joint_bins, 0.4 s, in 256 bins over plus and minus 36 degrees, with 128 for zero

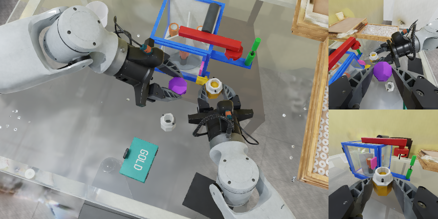R joints 91 50 -130 -115 37 13 -25, 459 -65 106, 88 36 -31, 38 -92 1, 40. L joints 32 -34 -22 -109 -48 34 -37, 404 16 189, 14 -75 -65, -98 -19 0, 40. Camera 123 -42 834, 32 10 -94, 30 -95 0

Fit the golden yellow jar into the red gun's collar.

139 147 132 148 128 131 113 0 128 128 128 128 128 128 128 0
